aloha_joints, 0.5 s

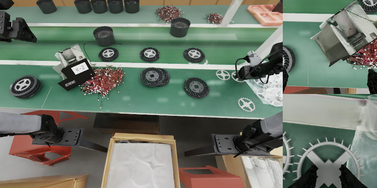R joints -24 104 56 -19 -14 -27, 368 -525 14, 44 4 -89, 9 -100 0, 31. L joints 13 76 99 -85 5 11, 269 448 308, 46 2 -89, 1 -100 -2, 94. Camera -85 0 557, 50 5 -86, 5 -100 -3
[0.225, 1.334, 1.729, -1.485, 0.088, 0.193, 1.00, -0.423, 1.813, 0.980, -0.330, -0.236, -0.473, 0.33]

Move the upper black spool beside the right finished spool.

[0.225, 1.334, 1.729, -1.485, 0.088, 0.193, 1.00, -0.423, 1.825, 0.971, -0.317, -0.233, -0.476, 0.00]
